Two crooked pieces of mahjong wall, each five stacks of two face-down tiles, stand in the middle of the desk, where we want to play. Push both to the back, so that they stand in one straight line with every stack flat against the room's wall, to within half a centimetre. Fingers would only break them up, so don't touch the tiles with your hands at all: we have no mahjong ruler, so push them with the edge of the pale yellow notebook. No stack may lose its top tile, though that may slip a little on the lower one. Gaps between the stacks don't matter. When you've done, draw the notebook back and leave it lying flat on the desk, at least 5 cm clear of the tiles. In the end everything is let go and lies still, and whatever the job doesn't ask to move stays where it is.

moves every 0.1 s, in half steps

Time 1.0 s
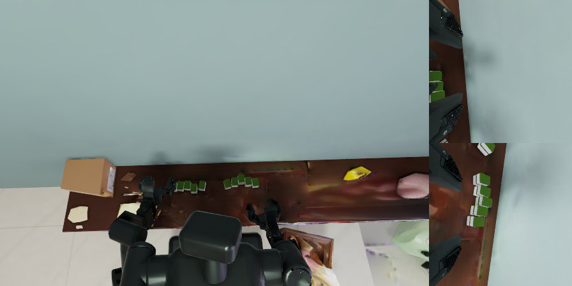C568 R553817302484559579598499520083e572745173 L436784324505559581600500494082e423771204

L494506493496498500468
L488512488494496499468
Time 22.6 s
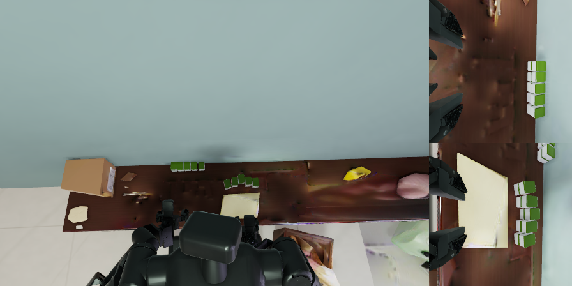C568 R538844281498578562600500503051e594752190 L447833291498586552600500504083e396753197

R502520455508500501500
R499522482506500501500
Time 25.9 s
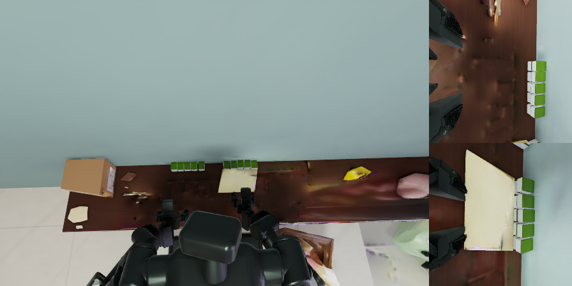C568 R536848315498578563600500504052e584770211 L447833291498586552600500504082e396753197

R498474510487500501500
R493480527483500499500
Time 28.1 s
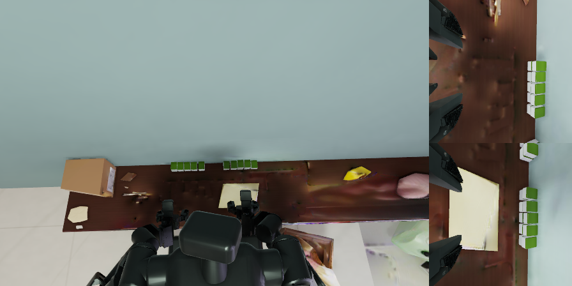C568 R534832300498585552600500503082e585767206 L447833291498586552600500504082e396753197

R501442457
R502460475
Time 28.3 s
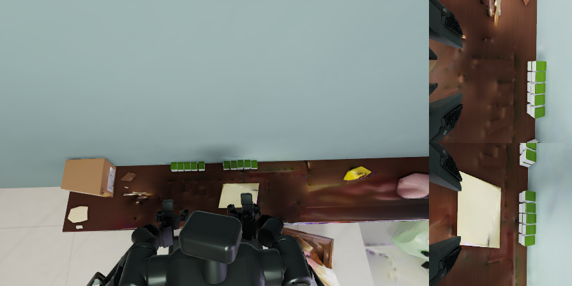C568 R534827297498585552600500503083e586765203 L447833291498586552600500504082e396753197

R504482486
R500494496
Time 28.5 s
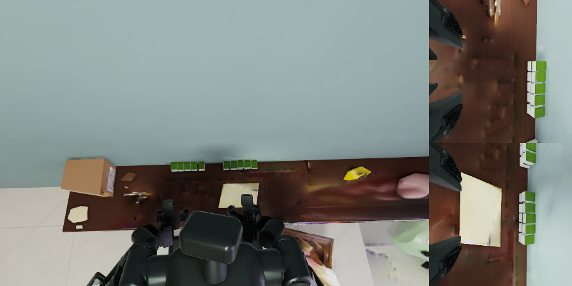C568 R534826296498585552600500504083e587764202 L447833291498586552600500504082e396753197

hold
hold
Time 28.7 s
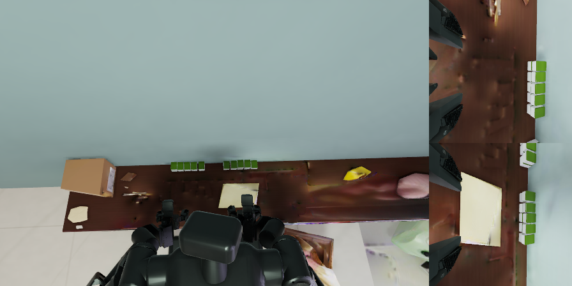C568 R534826295498585552600500504083e587764202 L447833291498586552600500504082e396753197

hold
hold
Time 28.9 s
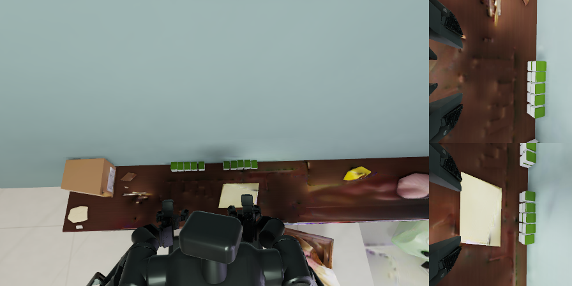C568 R534826296498585552600500503083e587764202 L447833291498586552600500504082e396753197

hold
hold
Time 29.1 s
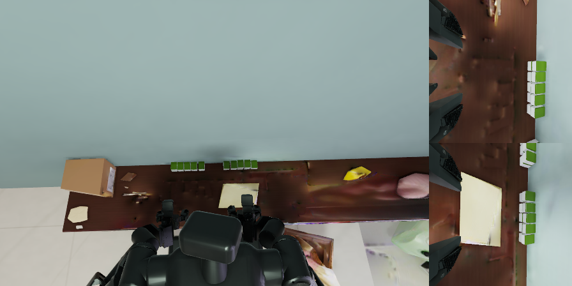C568 R534826295498585552600500503083e587764202 L447833291498586552600500504082e396753197

hold
hold
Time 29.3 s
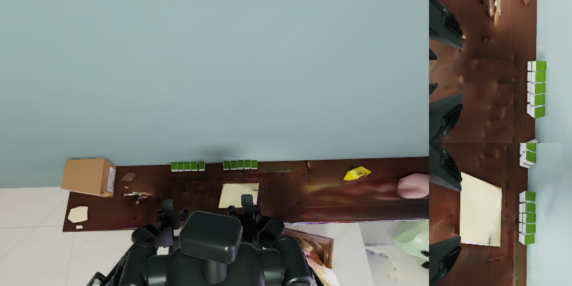C568 R534826295498585552600500503083e587764202 L447833291498586552600500504082e396753197

hold
hold
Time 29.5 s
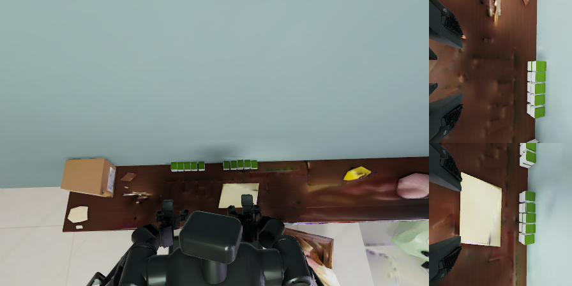C568 R534826295498585552600500503083e587764202 L447833291498586552600500504082e396753197

hold
hold
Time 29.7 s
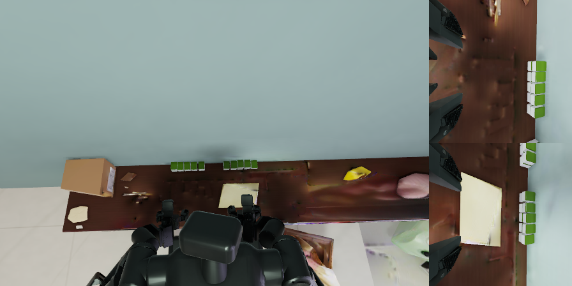C568 R534826295498585552600500503083e587764202 L447833291498586552600500504082e396753197

done
